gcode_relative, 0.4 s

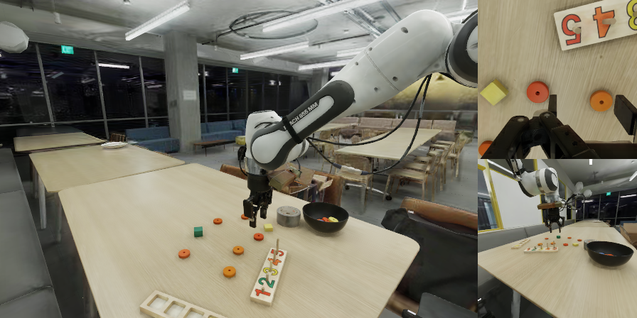R 621 47 110, 2 -2 -100, -18 98 -3, 59. Camera 180 566 482, 69 -68 -24, -70 -71 -1

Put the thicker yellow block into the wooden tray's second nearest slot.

G91 G1 X21.8 Y-54.3 Z-0.7 A0.2 B-0.1 C15.8 S62.2
